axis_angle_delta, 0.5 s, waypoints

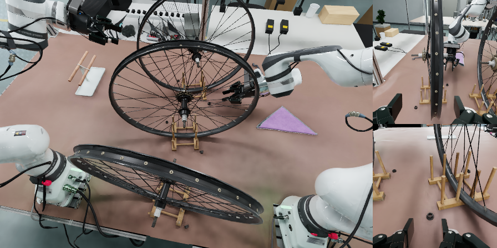R 523 -173 84, -1 83 -56, 100 2 2, 44. L 526 331 381, 17 -89 -42, -98 -20 1, 79. Camera -105 -63 839, 48 8 -87, 16 -99 0

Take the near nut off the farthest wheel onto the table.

right position: -0.4 -0.6 0.7; rotation: -0.85 0.51 0.11 1.8; gripper: 4.4
left position: -1.2 0.6 0.2; rotation: 0.67 0.43 -0.61 1.8; gripper: 7.8
